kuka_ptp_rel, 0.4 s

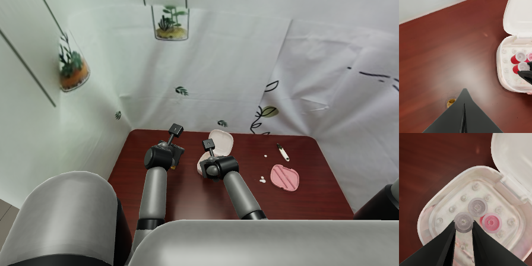R joints 17 -7 -24 -99 -15 54 1, 502 20 30, 55 18 -81, 31 -95 0, 19. L joints 21 4 -4 -126 -42 55 -53, 518 150 104, 57 -31 -76, -47 -88 1, 0. Torso joints 699. Base. Camera 64 58 697, 69 0 -72, 0 -100 0

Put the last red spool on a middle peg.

R: PTP_REL {A1 0.25, A2 0.00, A3 0.00, A4 0.00, A5 0.00, A6 0.00, A7 0.00}
R: GRIP(14.7)
